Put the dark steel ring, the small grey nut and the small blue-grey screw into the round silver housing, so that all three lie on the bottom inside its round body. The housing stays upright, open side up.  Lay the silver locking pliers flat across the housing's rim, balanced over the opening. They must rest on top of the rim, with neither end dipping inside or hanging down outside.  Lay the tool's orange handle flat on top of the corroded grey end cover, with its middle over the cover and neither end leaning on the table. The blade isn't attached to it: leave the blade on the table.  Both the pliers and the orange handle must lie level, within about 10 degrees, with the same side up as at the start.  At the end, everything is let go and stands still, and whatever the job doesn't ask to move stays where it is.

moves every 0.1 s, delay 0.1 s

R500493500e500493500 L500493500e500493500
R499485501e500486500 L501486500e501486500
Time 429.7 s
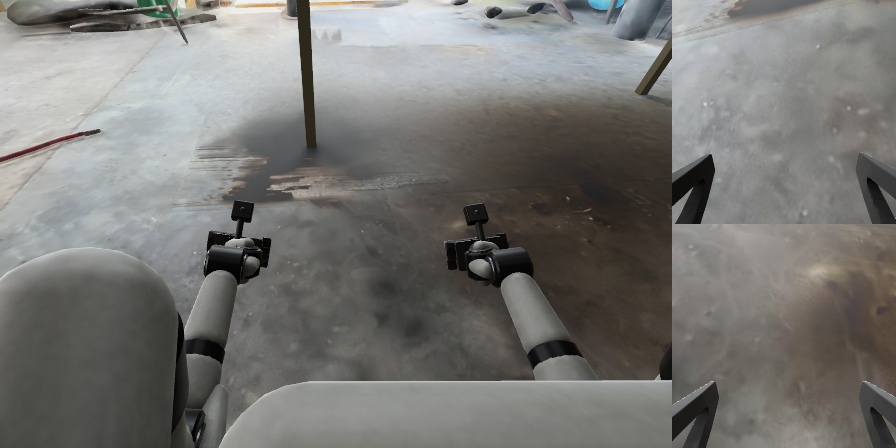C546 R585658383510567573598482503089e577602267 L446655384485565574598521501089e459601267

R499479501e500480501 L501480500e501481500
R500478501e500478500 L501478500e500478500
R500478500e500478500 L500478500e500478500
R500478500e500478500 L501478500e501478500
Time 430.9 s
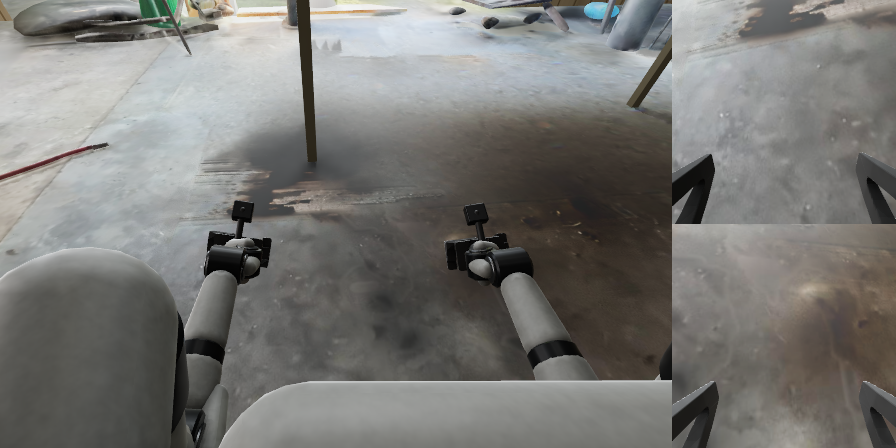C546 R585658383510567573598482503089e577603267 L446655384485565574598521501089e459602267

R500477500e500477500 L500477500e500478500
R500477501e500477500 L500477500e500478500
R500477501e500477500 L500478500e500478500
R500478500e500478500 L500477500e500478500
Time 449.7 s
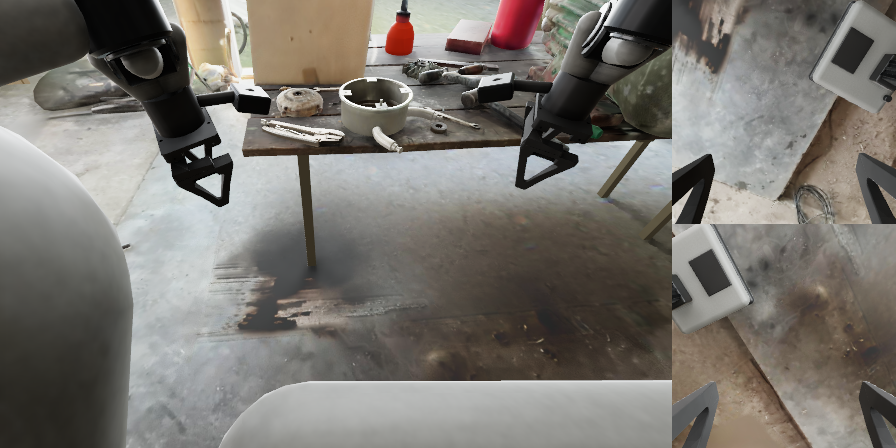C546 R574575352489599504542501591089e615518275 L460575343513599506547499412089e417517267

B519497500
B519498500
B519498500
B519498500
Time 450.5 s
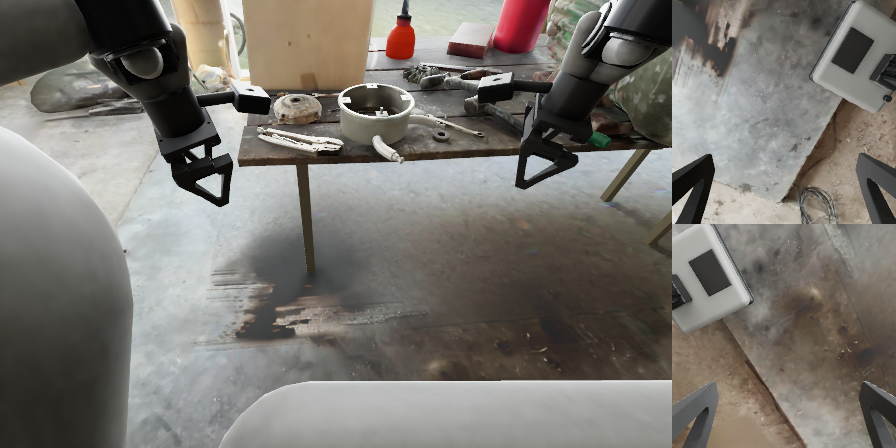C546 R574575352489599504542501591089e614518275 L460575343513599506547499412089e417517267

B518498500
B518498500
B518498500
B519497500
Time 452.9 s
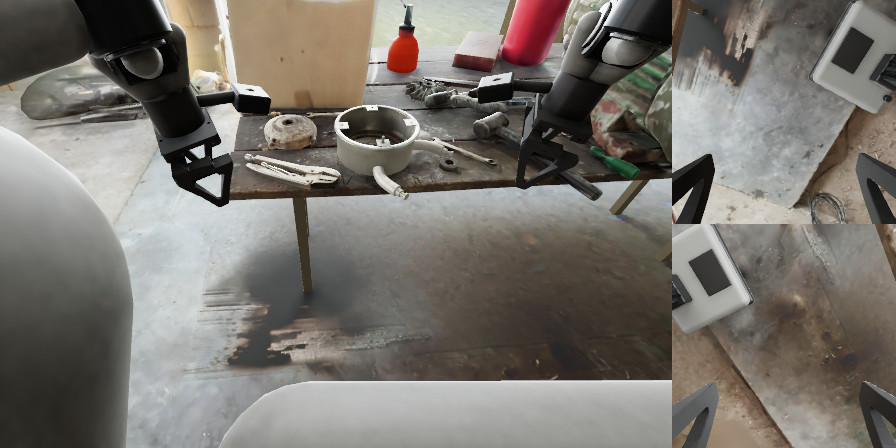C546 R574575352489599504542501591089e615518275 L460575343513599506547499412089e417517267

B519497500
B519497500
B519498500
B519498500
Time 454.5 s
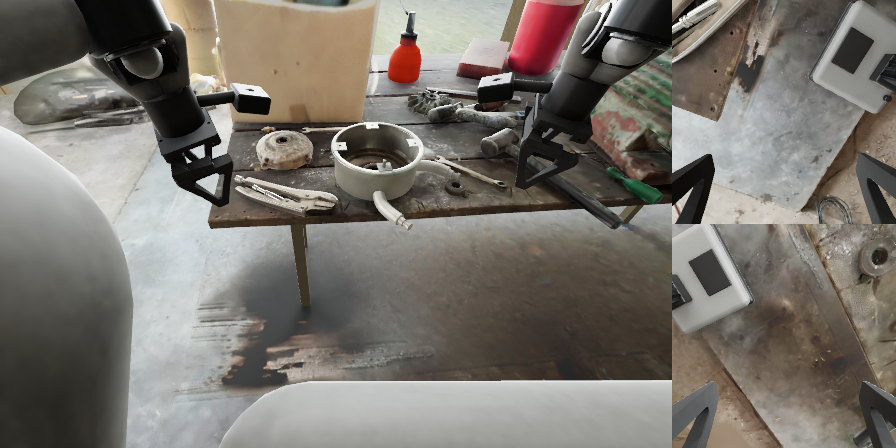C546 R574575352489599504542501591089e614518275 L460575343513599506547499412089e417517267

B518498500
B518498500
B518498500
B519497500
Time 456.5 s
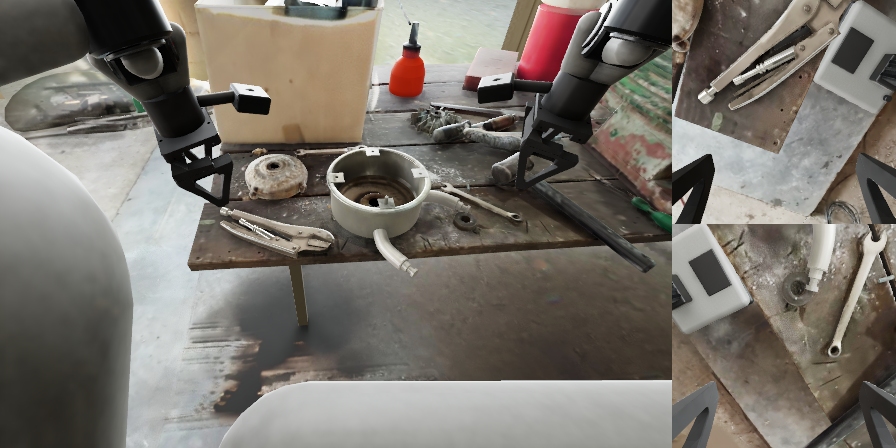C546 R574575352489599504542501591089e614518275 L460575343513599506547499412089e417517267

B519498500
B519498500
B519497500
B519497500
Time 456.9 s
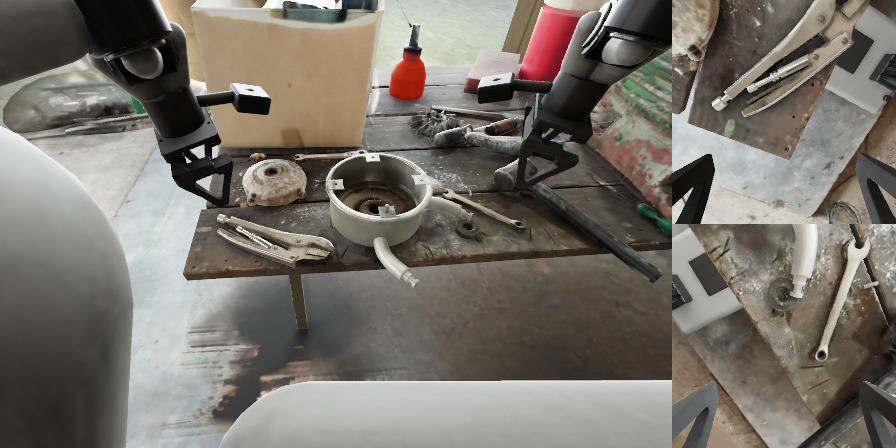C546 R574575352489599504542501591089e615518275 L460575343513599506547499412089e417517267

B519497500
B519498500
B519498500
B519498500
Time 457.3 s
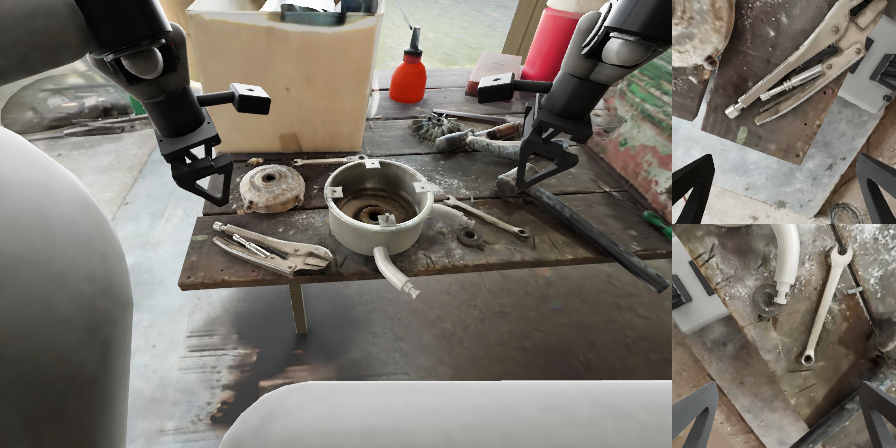C546 R574575352489599504542501591089e615518275 L460575343513599506547499412089e417517267

B519498500
B519497500
B519497500
B519497500
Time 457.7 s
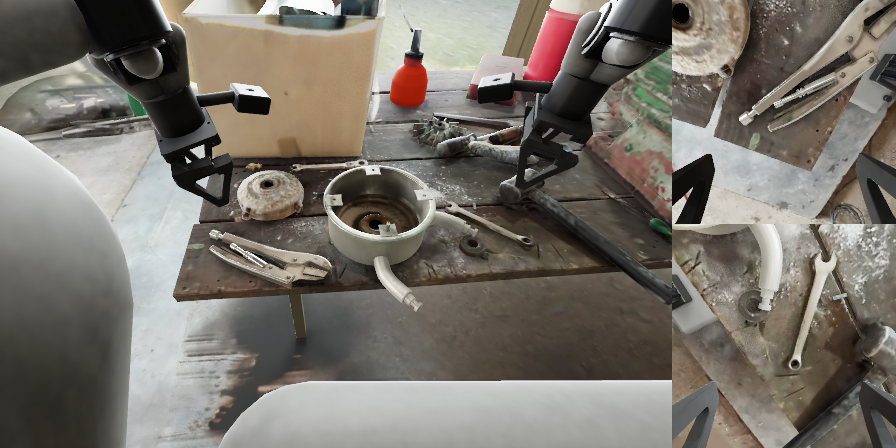C546 R574575352489599504542501591089e614518275 L460575343513599506547499412089e417517267

B519498500
B518498500
B518498500
B518498500
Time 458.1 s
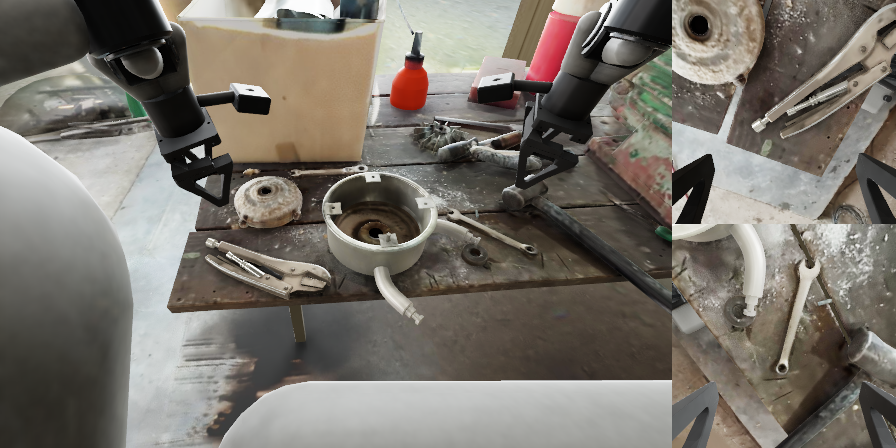C546 R574575352489599504542501591089e615518275 L460575343513599506547499412089e417517267

B519497500
B519497500
B519497500
B519497500
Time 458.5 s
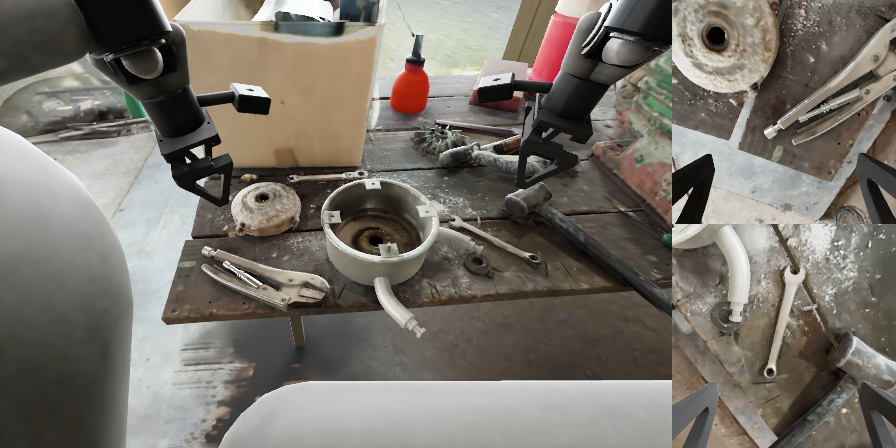C546 R574575352489599504542501591089e614518275 L460575343513599506547499412089e417517267

B519498500
B519498500
B519498500
B519498500
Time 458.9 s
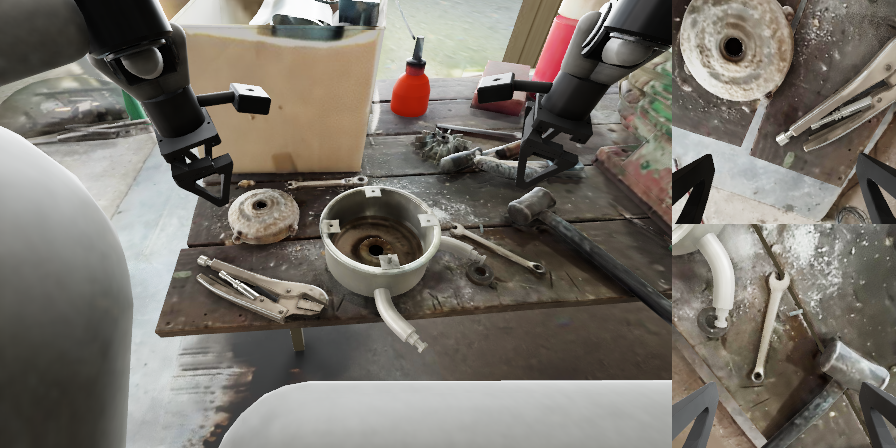C546 R574575352489599504542501591089e615518275 L460575343513599506547499412089e417517267

B519497500
B519497500
B519497500
B514498500
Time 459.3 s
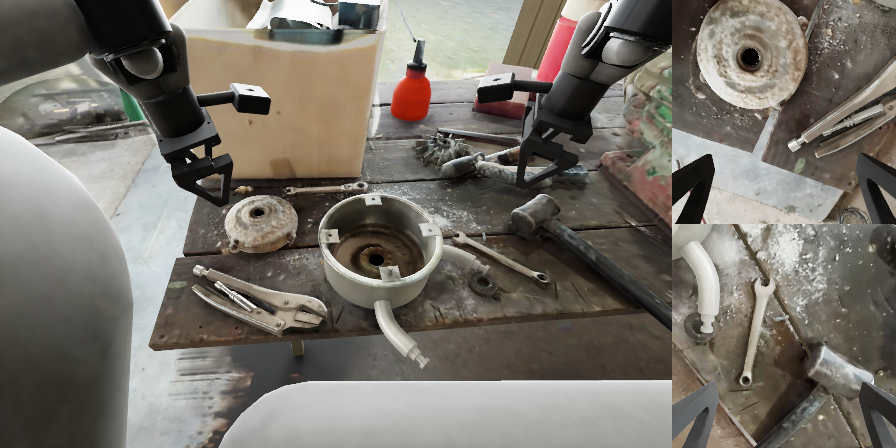C546 R574575352489599504542501591089e614518275 L460575343513599506547499412089e417517267

B509499500
hold
hold
hold
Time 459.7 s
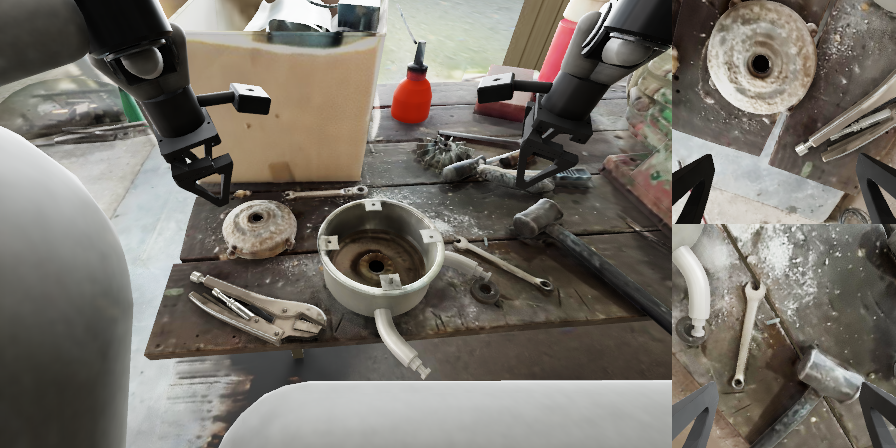C546 R574575352489599504542501591089e615518275 L460575343513599506547499412089e417517267

hold
R497505493501505501500
R494512486502509502500
R491524476503514503491
R491532470503519503491
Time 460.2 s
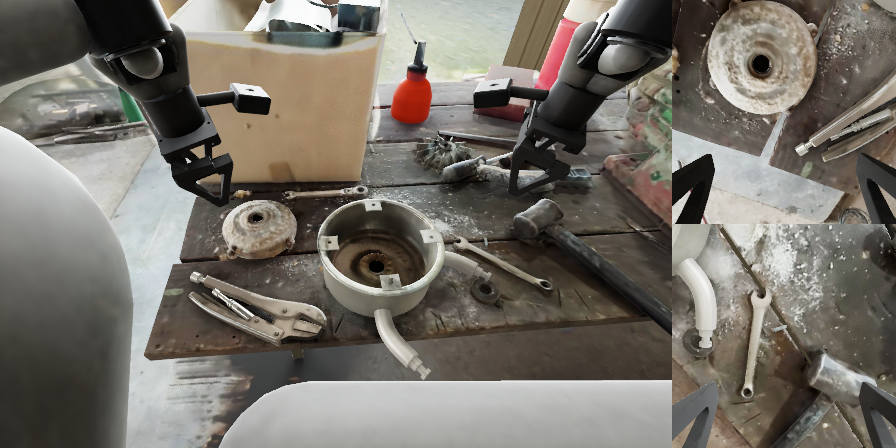C546 R570578348487599511553497585085e617523275 L460575343513599506547499412089e417517267

R490538464501520503489
R489542462500519504494
R486537463503523505490e504469474
R486535461505529505493e488419465
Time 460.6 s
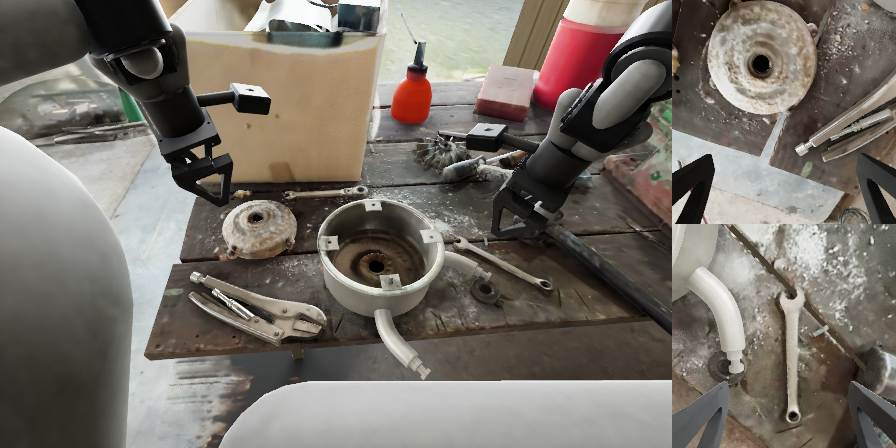C546 R563592337483597515566500575071e619530273 L460575343513599506547499412089e417517267

R498528461504532503492e473405467
R507517476510533499495e460403473
R512517477509529498495e457416479
R517518480508526496500e459431484
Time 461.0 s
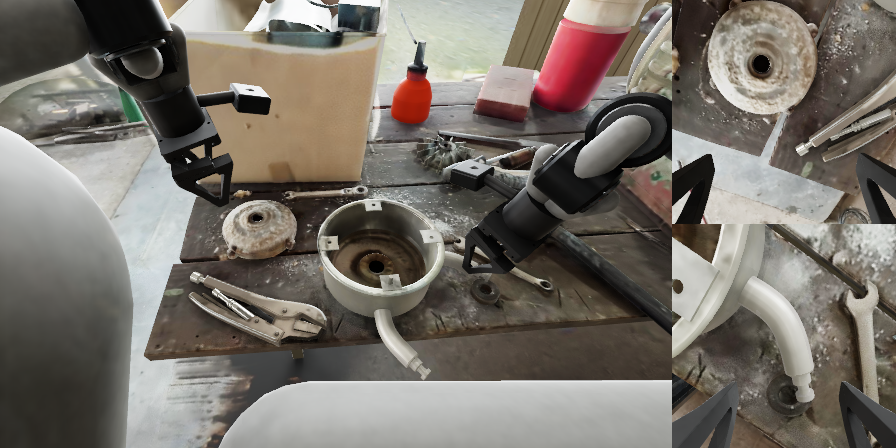C546 R554600324477596515579509561062e614513268 L460575343513599506547499412089e417517267

R527510493509520493500e469449487
R527500505508513492500e480468490
R511489513506503496500
R497490510503499500500
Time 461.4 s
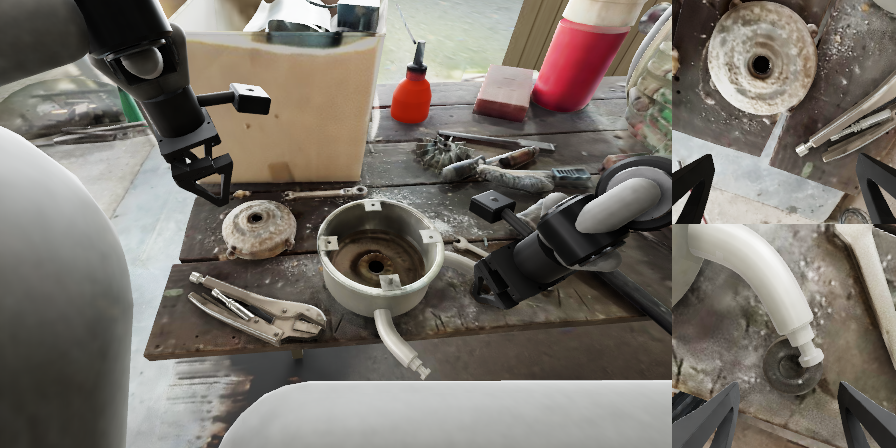C546 R561604322486596525589501546061e606501265 L460575343513599506547499412089e417517267

R500498501
hold
R499498501
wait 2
R500505500
R500510500
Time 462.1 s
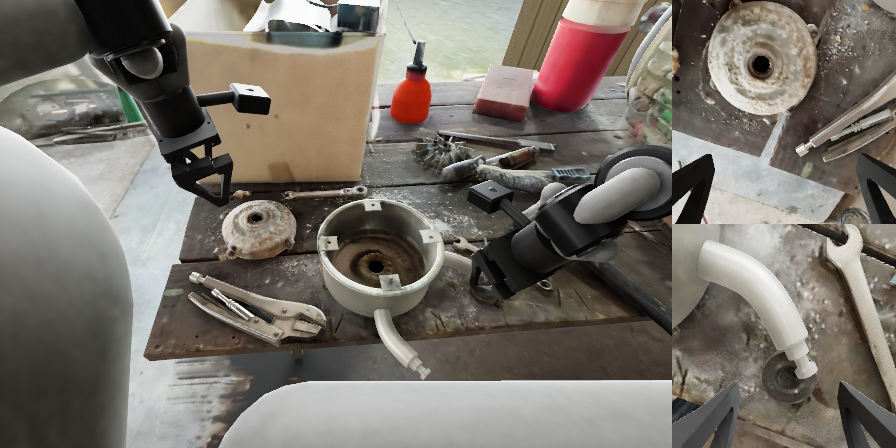C546 R561603322486596526589501546061e606501266 L460575343513599506547499412089e417517267

R500515500
R501517498e494501513
R502514498e493498511
R500506500
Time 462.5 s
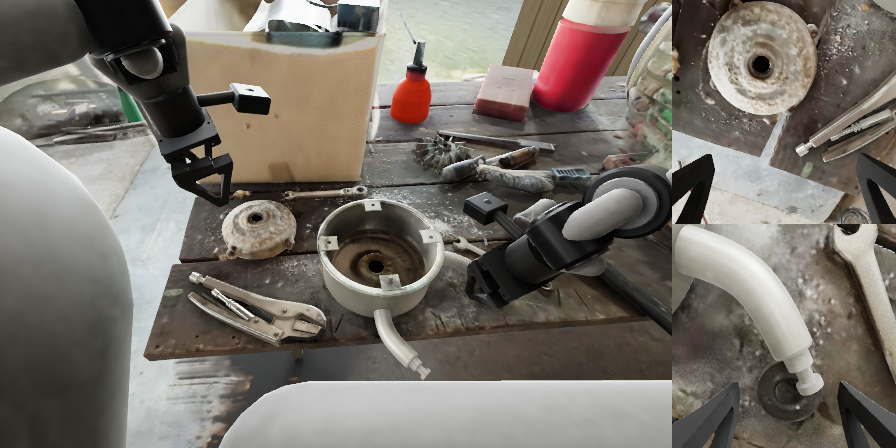C546 R562611321487596524589501546061e605502269 L460575343513599506547499412089e417517267

R498499504
R499498503
R499498502
R499498501
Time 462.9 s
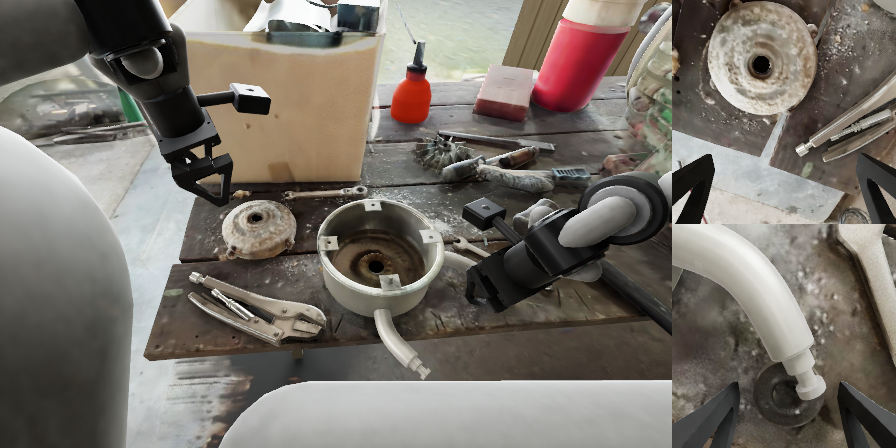C546 R561611322486596525589501546061e604502270 L460575343513599506547499412089e417517267

R499498501
R498498501
R499498501
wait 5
R500499500500500500460
R500499500500500500460
R500499500500500500460
R500499500500500500460
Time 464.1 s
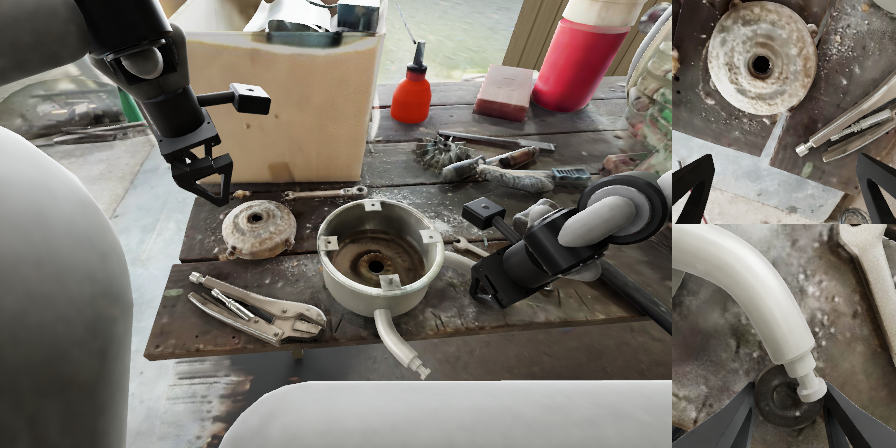C546 R561611322486596525589501546041e604502270 L460575343513599506547499412089e417517267

R500499500500500500460
R500499500500500499460
R498499497
R497498494
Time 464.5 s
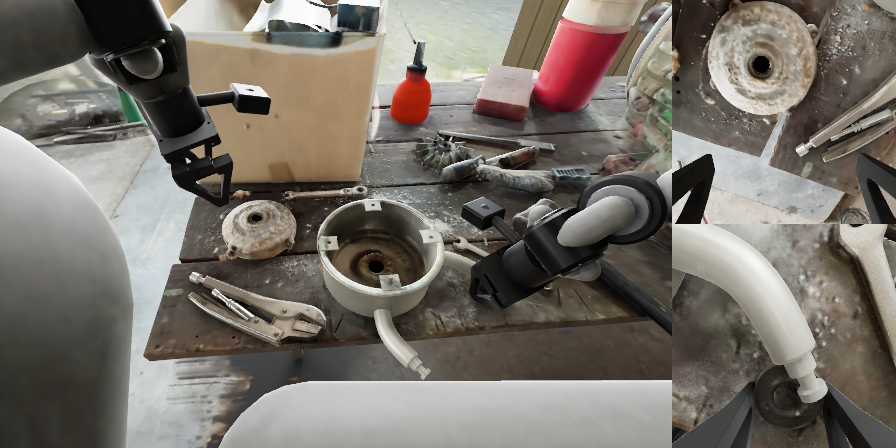C546 R561611322486596525589501546041e603501270 L460575343513599506547499412089e417517267

R495498490
R493498486
R494488490
R496480494
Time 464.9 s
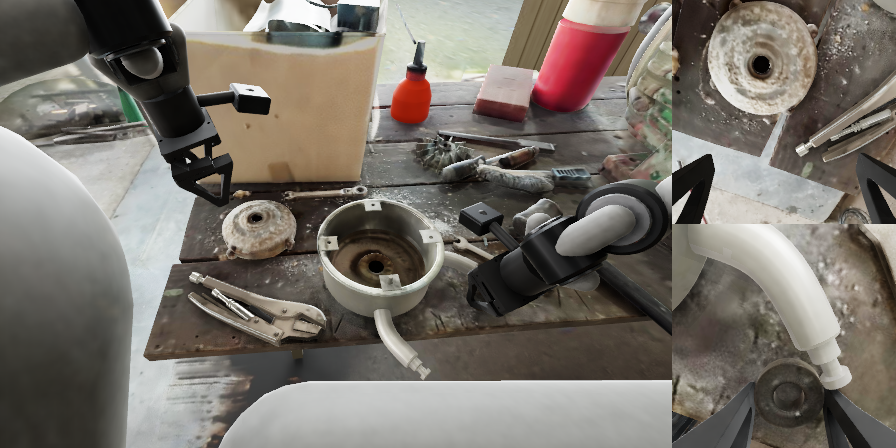C546 R558610318486596525589501546041e602498268 L460575343513599506547499412089e417517267

R500464498
R501451501
R487450509502497501490
R475458511502493502490
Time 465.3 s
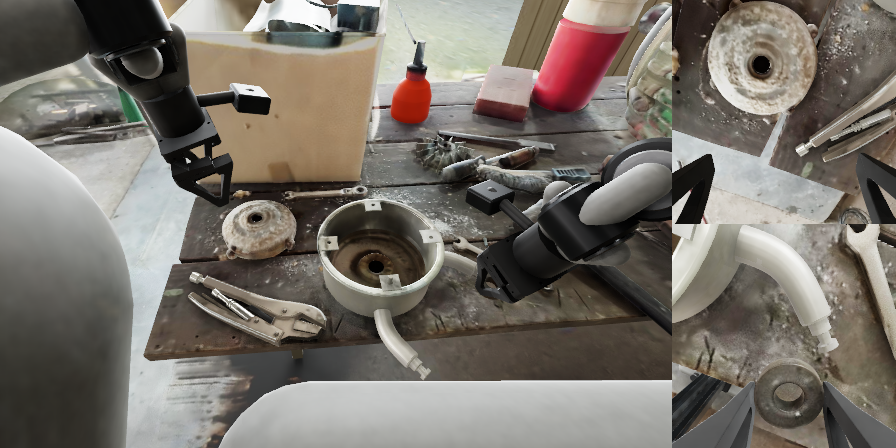C546 R557594319487596526589500546041e601493261 L460575343513599506547499412089e417517267

R473474507501484503490
R477484505502476503490
R479489505502474502490
R476488507502474502490
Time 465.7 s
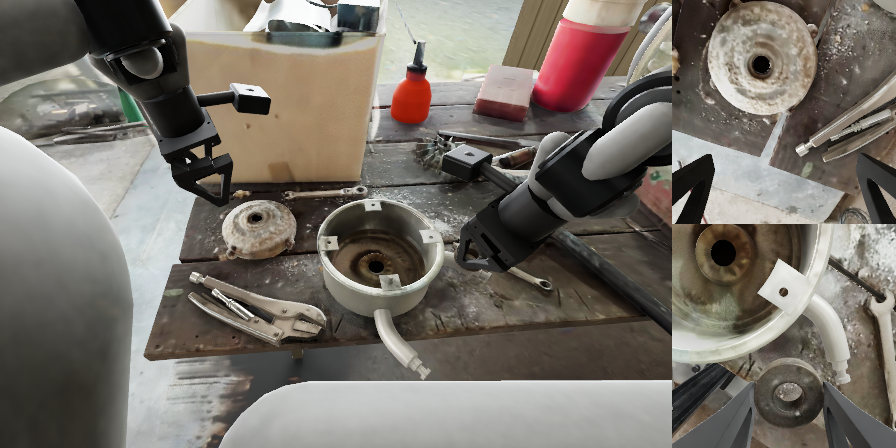C546 R546587321474594521571504570041e599490260 L460575343513599506547499412089e417517267

R473488509502474503490
R473489509502475503490
R469489510503475503490
R468490509502474503490
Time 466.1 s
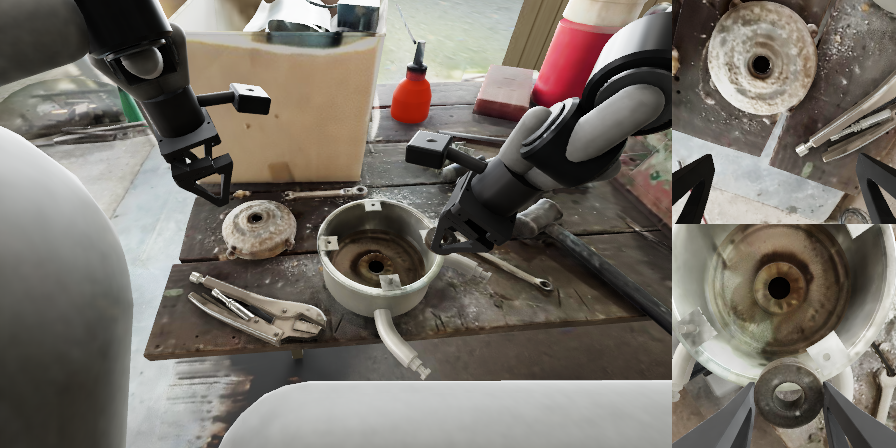C546 R535582325464592513541503591041e596489263 L460575343513599506547499412089e417517267

R468492508501474503490
R468492509502475503490
R471493508502478503490e496506520
R475494506501480503490e498507519
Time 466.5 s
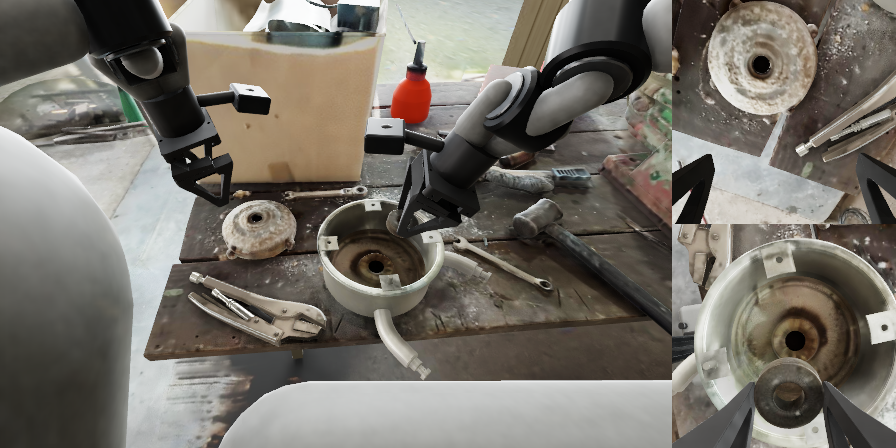C546 R522578329457590502506501600041e593489270 L460575343513599506547499412089e417517267

R484497504500487502490
R490498502500491501490
R493497502501495501490
R497498502
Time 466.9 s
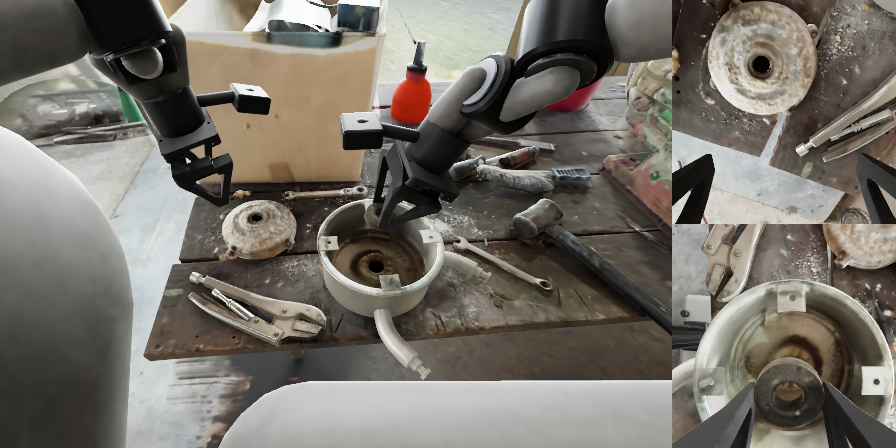C546 R517578330455589496491500600041e592491274 L460575343513599506547499412089e417517267

hold
hold
hold
R500498501
R500498501
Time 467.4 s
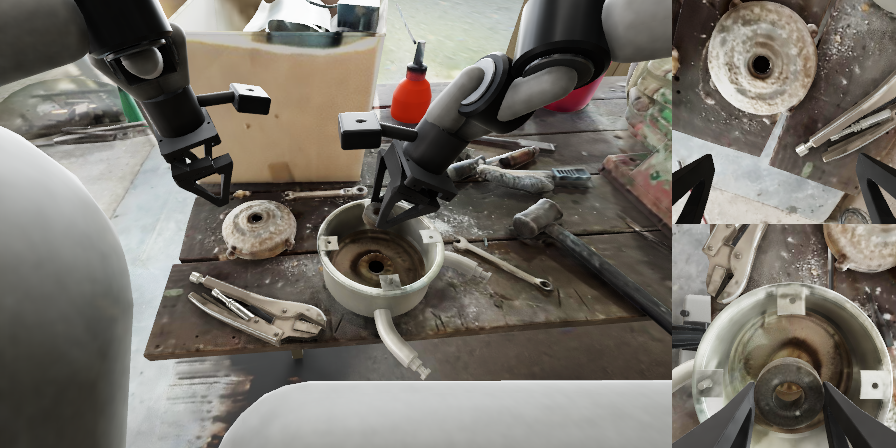C546 R517578330455589496491500600041e591492276 L460575343513599506547499412089e417517267

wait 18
R494510500499499500490
R489523501
R486532499
R486535497499498499490
R488534498
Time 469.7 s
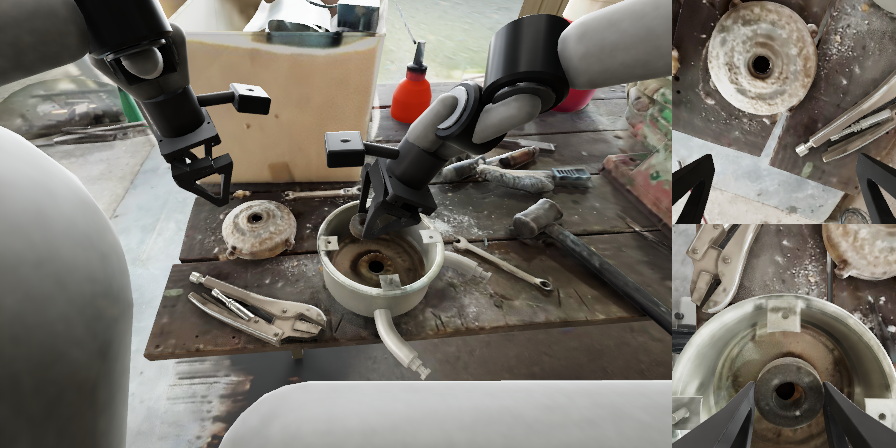C546 R511588332455589496489499599041e589496282 L460575343513599506547499412089e417517267

R492526497
R493521496e498515514
R495519498e499514513
R495518497
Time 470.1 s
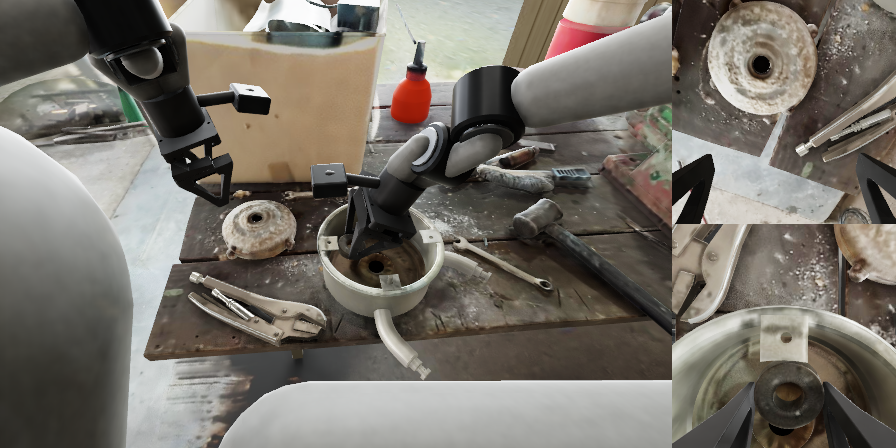C546 R508597331455589495489500599041e587501289 L460575343513599506547499412089e417517267

R495514498
R498512499
R499511498
R500509499
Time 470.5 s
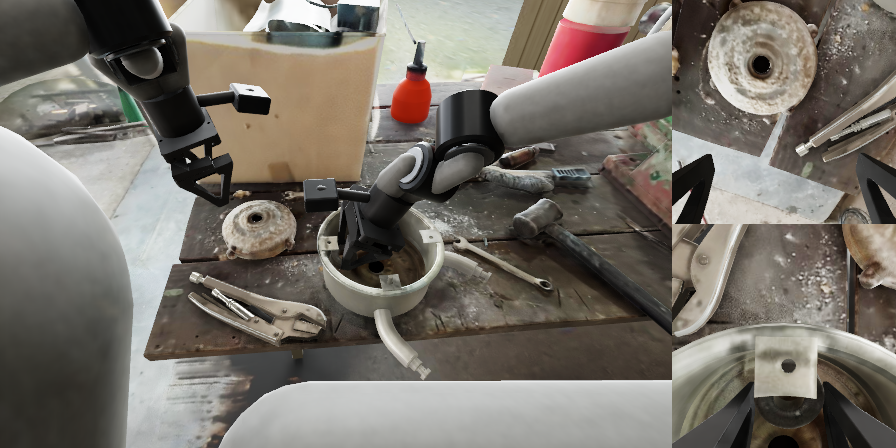C546 R505601331454589495488500599041e586505292 L460575343513599506547499412089e417517267

R500508499
R501509499
R501509498
R500507498
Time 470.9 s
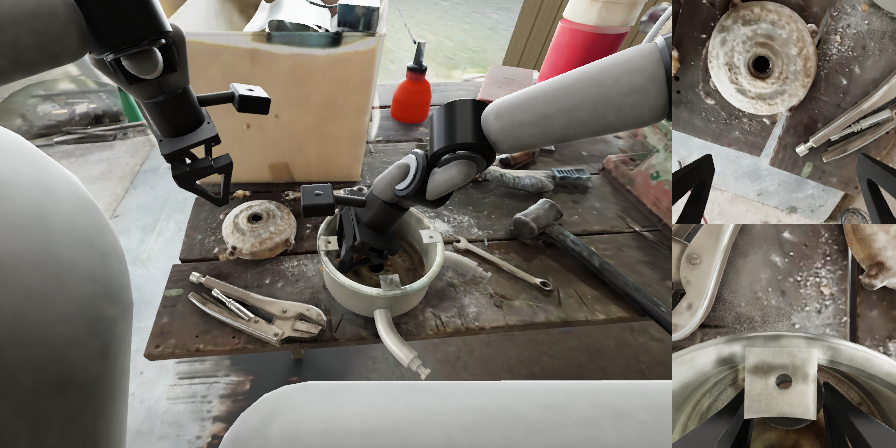C546 R505604331454589495489500599041e585507293 L460575343513599506547499412089e417517267

R500504498499500499514
R501502498499500500510
R501501498499500500508
R502501498
